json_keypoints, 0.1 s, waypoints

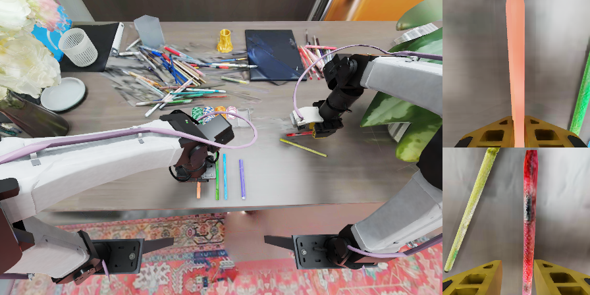R 350 -319 41, -4 -1 -100, 100 9 -4, 24. L 203 55 32, -1 0 -100, 1 -100 0, 6. Camera 56 -2 553, 42 -2 -91, -2 -100 1
{"right": {"points": [353.8, -318.7, 160.9, 327.7, -321.2, 41.7, 371.5, -317.4, 40.2]}, "left": {"points": [204.0, 55.4, 151.6, 203.5, 42.4, 31.6, 203.3, 68.4, 31.6]}}

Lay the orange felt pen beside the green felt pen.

{"right": {"points": [358.5, -316.9, 143.7, 337.0, -319.4, 23.6, 381.4, -315.6, 23.9]}, "left": {"points": [204.7, 54.7, 140.9, 204.1, 44.6, 20.9, 203.9, 64.6, 20.9]}}
